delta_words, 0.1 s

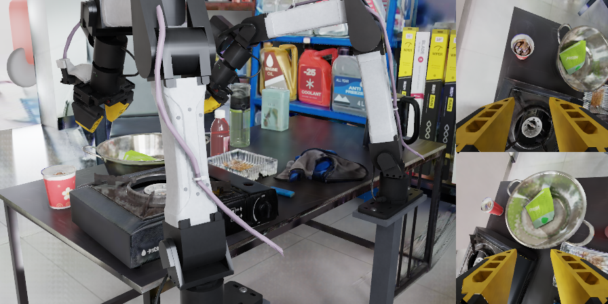R -82 246 1195, -63 78 3, 44 32 84, 50. L -256 225 968, -27 89 38, 53 -19 83, 51. Camera 436, 0 29 96, 100 0 0

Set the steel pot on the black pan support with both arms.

R left 11 down 3 away 37 ccw 2 tipleft 1 open 1 L down 11 away 45 tipaway 2 ccw 4 tipright 1 close 1
